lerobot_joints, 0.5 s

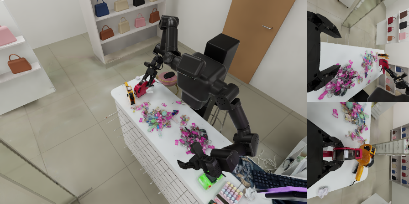R joints 132 -34 -42 -135 -53 -30 1, 62 -451 86, 63 -1 -77, -2 -100 0, 47. L joints -5 44 8 -118 0 24 -101, 351 231 141, -6 -70 -71, -100 9 0, 103. Camera 808 438 1177, -46 -47 -75, -73 69 0
{"right_j1.pos": 132.0, "right_j2.pos": -33.6, "right_j3.pos": -41.9, "right_j4.pos": -135.1, "right_j5.pos": -52.6, "right_j6.pos": -29.7, "right_j7.pos": 1.1, "right_grip.pos": 46, "left_j1.pos": -4.8, "left_j2.pos": 44.1, "left_j3.pos": 8.2, "left_j4.pos": -117.9, "left_j5.pos": -0.3, "left_j6.pos": 23.8, "left_j7.pos": -101.3, "left_grip.pos": 100}

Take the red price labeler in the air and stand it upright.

{"right_j1.pos": 138.1, "right_j2.pos": -28.2, "right_j3.pos": -45.5, "right_j4.pos": -138.7, "right_j5.pos": -54.8, "right_j6.pos": -31.6, "right_j7.pos": 5.0, "right_grip.pos": 2, "left_j1.pos": -4.8, "left_j2.pos": 44.1, "left_j3.pos": 8.2, "left_j4.pos": -117.9, "left_j5.pos": -0.3, "left_j6.pos": 23.8, "left_j7.pos": -101.3, "left_grip.pos": 100}
